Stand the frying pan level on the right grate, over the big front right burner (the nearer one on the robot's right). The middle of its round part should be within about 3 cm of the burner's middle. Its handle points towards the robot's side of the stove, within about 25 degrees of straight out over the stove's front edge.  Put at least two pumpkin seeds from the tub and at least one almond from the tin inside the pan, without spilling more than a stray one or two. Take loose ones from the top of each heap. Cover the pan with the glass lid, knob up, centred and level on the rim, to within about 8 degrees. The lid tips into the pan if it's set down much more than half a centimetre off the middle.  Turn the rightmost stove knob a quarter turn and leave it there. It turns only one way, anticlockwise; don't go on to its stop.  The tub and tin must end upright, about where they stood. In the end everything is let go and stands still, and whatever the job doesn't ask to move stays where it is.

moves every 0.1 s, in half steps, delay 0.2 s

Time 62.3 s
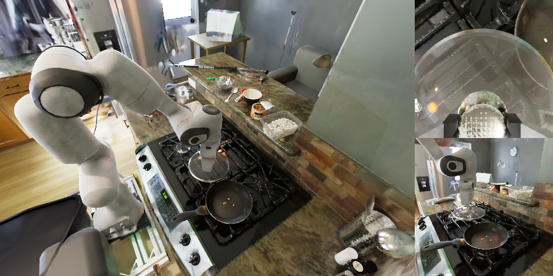C544 R506680386497600499484499401039e422556351

R572490360501532496490
R571494378499522496490
R565498398499510496490
R562502412
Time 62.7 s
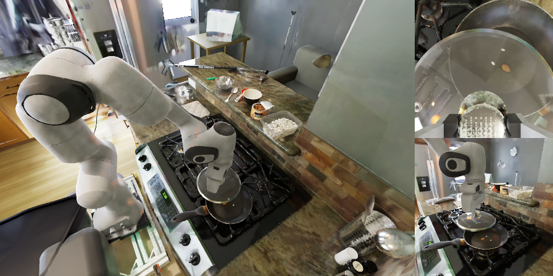C544 R516679363499600501463500407039e425556348

R543500444
R526500470
R512496492
R506494500
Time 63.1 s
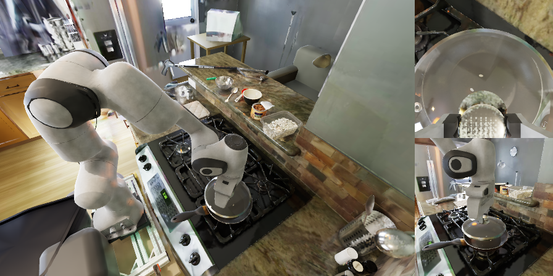C544 R523680352499600500460500408039e429557347

R503492501
R503490501
R502492499
R500492500
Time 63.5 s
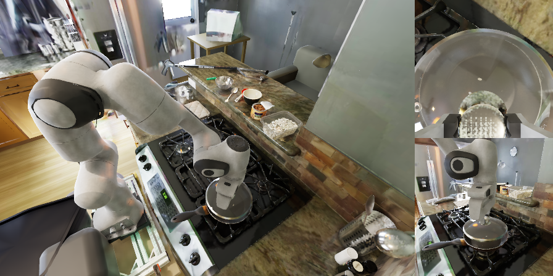C544 R523680352499600500461500408039e431557347

R498494501
R496494501
R496496501
R496496499
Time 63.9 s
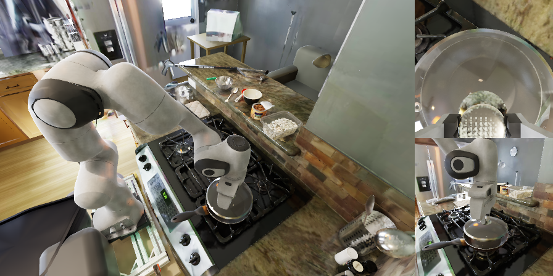C544 R524680352500600500462500407039e431557347

R496496499
R496498499
R496500499
R493502498
R493502498
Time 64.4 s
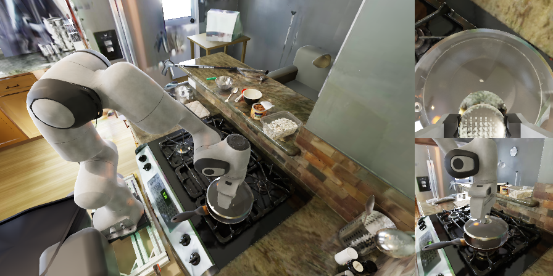C544 R524679352500600500462500407039e430557347

R496502499
hold
hold
hold
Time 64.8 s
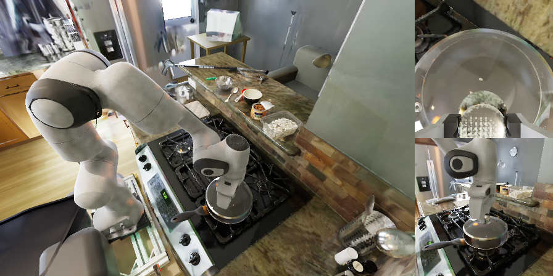C544 R523679352500600500462500407039e430557347

hold
R503516501
R505530503
R507542502
R509548501
R509550501
R511546501
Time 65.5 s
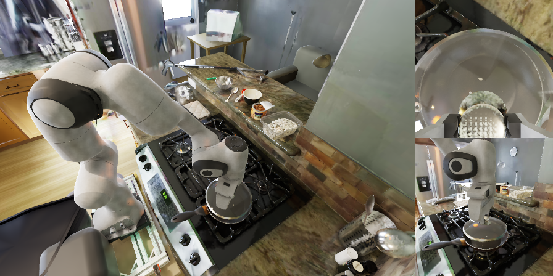C544 R523682352501600500462500407039e431557348

R511544503
R511542503
R509532503
R509524501
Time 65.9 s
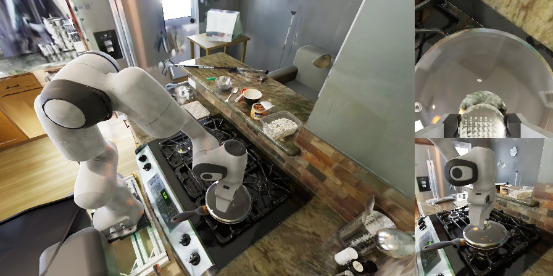C544 R523687352501600499463500407039e435558348

R509518501
R509514501
R509514501
R509514501
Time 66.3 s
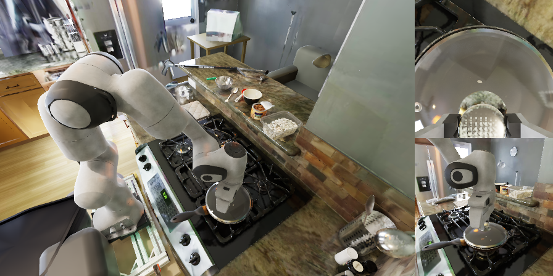C544 R523688352501600499463500407039e436559349

R509512501
R507510502
R507506502
R504504501
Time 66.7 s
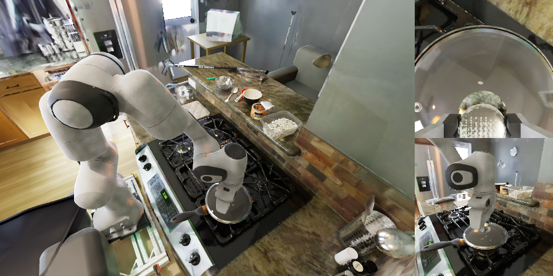C544 R524689352501600500462500407039e437559349

R503504501
R503504501
R500504500
R498504501
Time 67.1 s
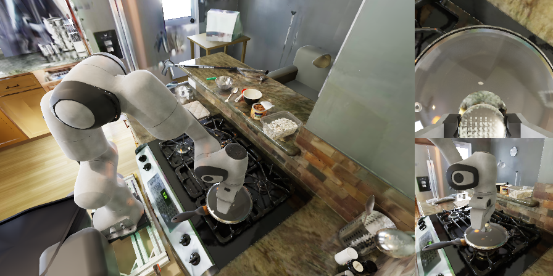C544 R524689352501600500462501407039e438560349

R498504501
R496504501
R498504501499500503524
R498504501499500503524
R498504501499500503523
R498502501499500503505
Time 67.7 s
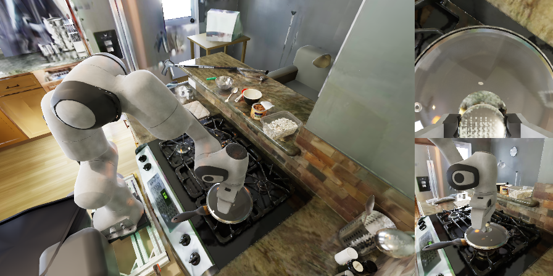C544 R525689352501600500462500407048e438560349

R498496501
R498492501
R498490501
R496492501
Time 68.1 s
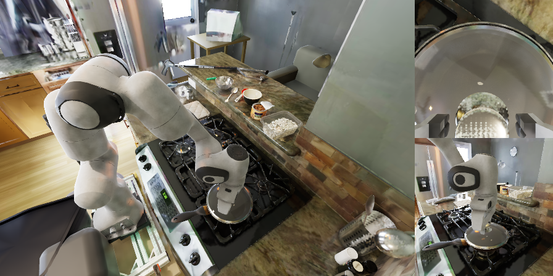C544 R525691352499600500462500407061e440560350

R496492499
R496494499
R496494499
R496466499
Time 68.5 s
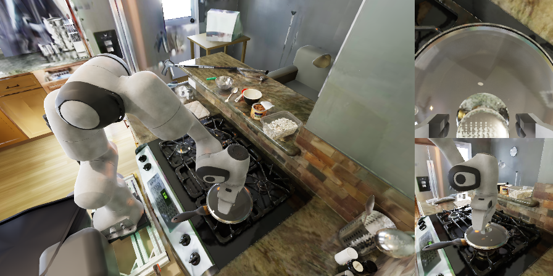C544 R525690352499600500462500407061e439560350

R496438499
R495416497501504497500
R494404494501508497500
R477430468508536497500
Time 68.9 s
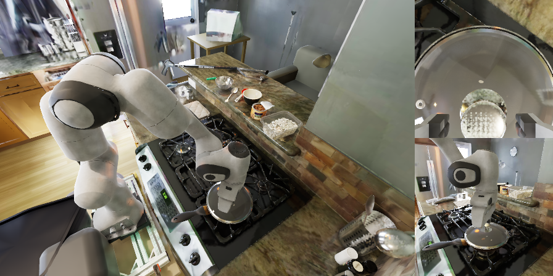C544 R525685352499600500462500407061e435559348

R458462444515562499500
R440496421523588499500
R426518411529602499500
R421526406531610498500
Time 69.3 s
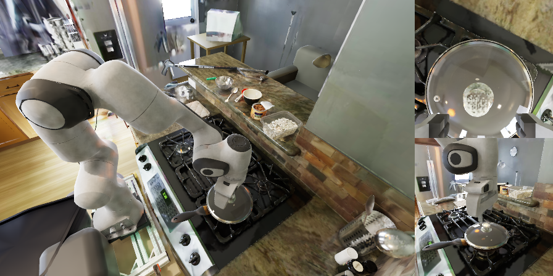C544 R522675347500600506441505419061e426556345

R423524407530614496500
R424522409528614497500
R426520409528616495500
R426518409528616495500
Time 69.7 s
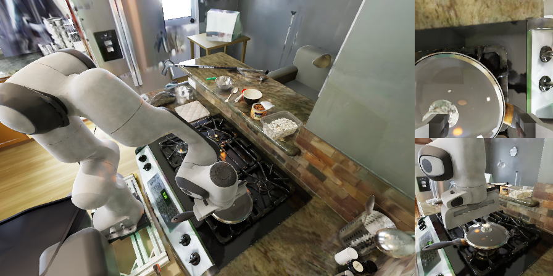C544 R511679333506598520407513464061e419555341

R428518408528616495500
R427518406527616498500
R427520406527616498500
R429528412525606498500
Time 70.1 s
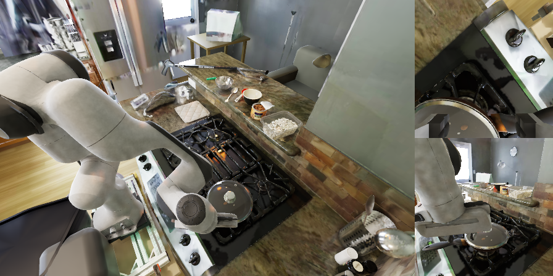C544 R501682319520594528404514523061e413555338

R431538419522596497500
R436558435518576498470
R441576444515558499470
R446598452509540501485
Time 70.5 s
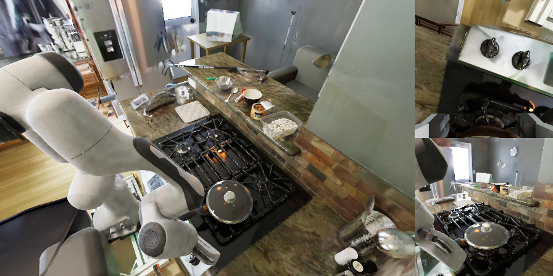C544 R492686307536589529428507569047e413555335

R450614456506528504506
R455620454506520506500
R458624449504516507500
R469596451498510507500
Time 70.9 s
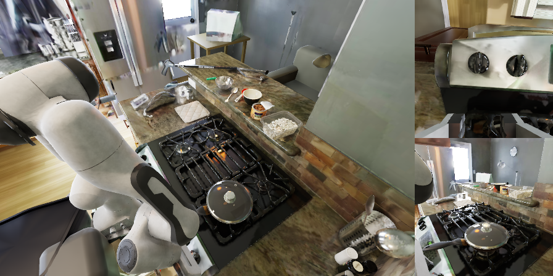C544 R485698305545584530443501582031e424557334

R477570457494506508500
R486542465494504506500
R491524473493502504500
R492514477494502502500
